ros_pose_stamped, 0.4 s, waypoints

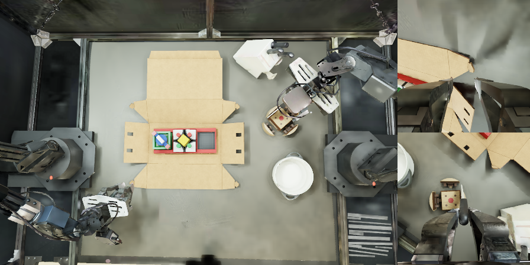R 169 -225 150, -18 31 -93, 77 63 6, 13. L -84 250 54, 37 -31 -87, -2 94 -35, 27. Camera 4 4 860, 10 3 -99, 2 -100 -3
right_pose: {position: {x: 0.1693, y: -0.2253, z: 0.1503}, orientation: {x: -0.418, y: -0.890, z: -0.103, w: 0.152}}
right_gripper: {position: 0.0127}
left_pose: {position: {x: -0.0843, y: 0.2500, z: 0.0535}, orientation: {x: -0.044, y: 0.967, z: -0.171, w: 0.183}}
left_gripper: {position: 0.0272}

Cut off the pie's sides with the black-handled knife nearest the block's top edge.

right_pose: {position: {x: 0.1722, y: -0.2261, z: 0.1546}, orientation: {x: -0.416, y: -0.895, z: -0.096, w: 0.128}}
right_gripper: {position: 0.0000}
left_pose: {position: {x: -0.0841, y: 0.2501, z: 0.0536}, orientation: {x: -0.043, y: 0.967, z: -0.170, w: 0.183}}
left_gripper: {position: 0.0280}
